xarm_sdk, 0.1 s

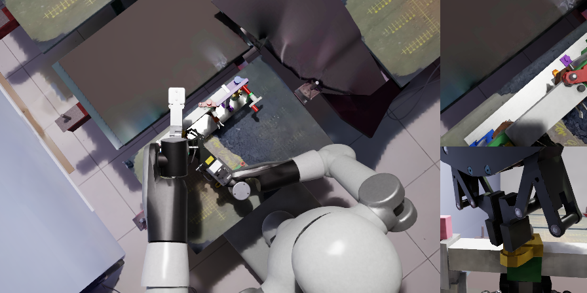R 507 76 170, 97 12 19, 12 -99 1, 28. L 479 86 232, 21 -14 -97, -62 -78 -2, 6. Camera 329 67 1302, 6 -5 -100, -63 -77 0
right.set_servo_cartesian([506.9, 76.2, 170.0, 2.5, -79.0, -175.6])
right.set_gripper_position(341)
left.set_servo_cartesian([478.7, 86.5, 232.0, -178.6, -14.7, -38.8])
left.set_gripper_position(78)

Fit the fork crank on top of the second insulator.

right.set_servo_cartesian([506.0, 77.5, 170.1, 2.2, -79.0, -175.1])
right.set_gripper_position(0)
left.set_servo_cartesian([485.7, 87.3, 230.0, -178.2, -14.6, -39.0])
left.set_gripper_position(0)
